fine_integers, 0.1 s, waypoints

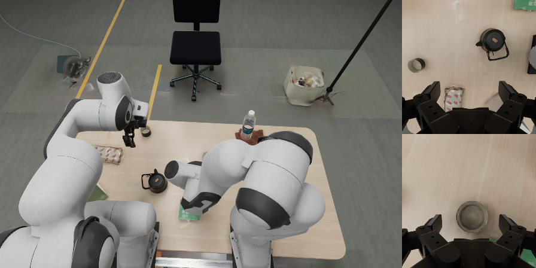R 194 -53 67, 9 -41 -91, -99 -17 -2, 85. L 336 251 315, 0 0 -100, -100 0 0, 85. Camera -178 -17 1121, 55 -1 -84, 0 -100 1
19364,-5287,6672,21658,-18281,4933,8480,33650,25125,31503,-22206,22215,43,8489

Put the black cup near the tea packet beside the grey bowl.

19212,-6251,3791,21557,-18311,4658,8495,33648,25122,31502,-22206,22216,44,8488
